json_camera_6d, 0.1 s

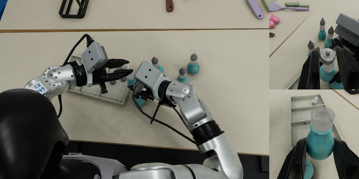R -2 -22 729, -74 -22 64, 47 -84 26, 30. L -21 -57 654, 92 -20 34, 34 85 -41, 19. Camera 742, -18 -37 -91
{"right": {"position": [-0.002, -0.022, 0.729], "rotation": [-0.481, -0.498, -0.722, 0.474, -0.840, 0.264], "gripper": 0.030}, "left": {"position": [-0.021, -0.057, 0.654], "rotation": [0.204, -0.494, -0.845, 0.339, 0.846, -0.412], "gripper": 0.019}}

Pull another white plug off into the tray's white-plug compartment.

{"right": {"position": [-0.002, -0.022, 0.729], "rotation": [-0.481, -0.498, -0.722, 0.474, -0.840, 0.264], "gripper": 0.000}, "left": {"position": [-0.064, -0.060, 0.672], "rotation": [0.199, -0.513, -0.835, 0.384, 0.825, -0.415], "gripper": 0.000}}
